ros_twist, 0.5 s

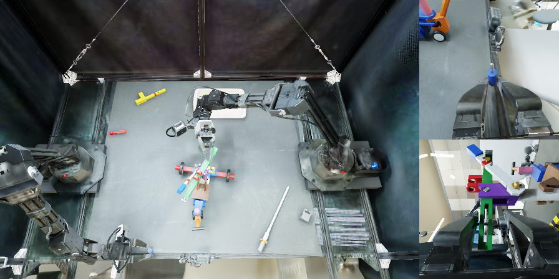R -29 -17 178, -100 -1 0, 0 0 -100, 36. L -293 176 38, -4 -86 -50, -100 4 1, 12. Camera -319 -5 974, 41 -2 -91, -2 -100 2

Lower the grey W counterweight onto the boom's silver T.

right_twist: {linear: {x: 0.058, y: -0.003, z: 0.003}, angular: {x: 0.00, y: 0.00, z: 0.00}}
right_gripper: {position: 0.036}
left_twist: {linear: {x: 0.006, y: 0.007, z: 0.013}, angular: {x: 0.17, y: 0.09, z: 0.11}}
left_gripper: {position: 0.000}
